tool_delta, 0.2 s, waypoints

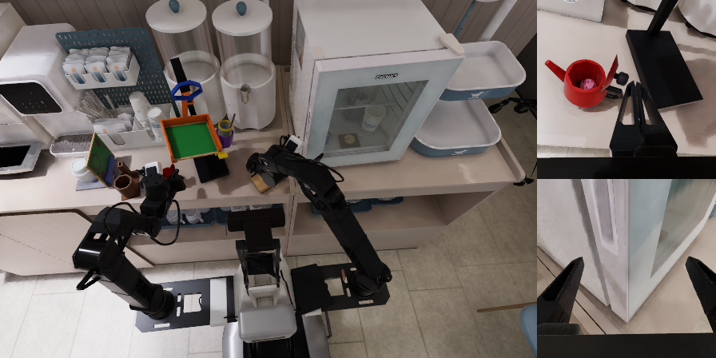R 120 757 575, 67 15 72, 73 0 -68, 98. L -328 807 509, 0 40 92, 97 -23 10, 0. Camera 917, -1 86 52, 100 2 0

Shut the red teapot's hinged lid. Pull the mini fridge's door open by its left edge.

R501502507499500500502 L500500508500501500500
